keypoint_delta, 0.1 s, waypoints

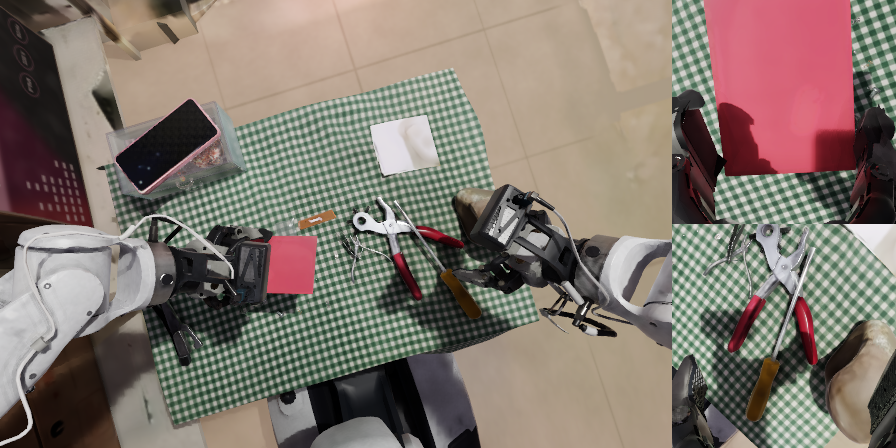R 196 508 -3, -56 80 22, 54 15 83, 115. L -123 537 -45, 62 78 0, -8 6 -99, 92. Camera 683, -1 100 3, 100 1 0

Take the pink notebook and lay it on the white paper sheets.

R470525493493481481455486491 L500500500501499512499501488
